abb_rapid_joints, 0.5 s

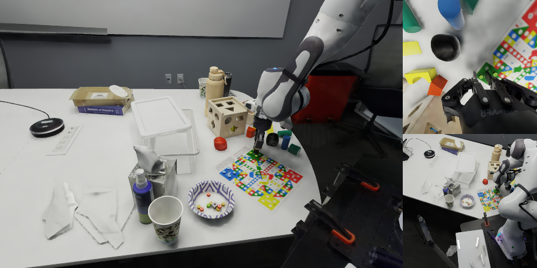R joints -30 55 7 -112 -23 167 -39, 525 -191 18, 1 0 -100, -57 82 -1, 31. Camera 167 515 590, 58 -59 -56, -70 -72 4
MoveAbsJ [-29.8,55.1,6.6,-111.9,-23.4,166.6,-38.8], vmax, fine, tool0;
g_MoveTo 30.7;

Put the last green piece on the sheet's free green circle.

MoveAbsJ [-27.0,40.1,10.5,-126.0,-25.1,164.5,-37.7], vmax, fine, tool0;
g_MoveTo 30.9;
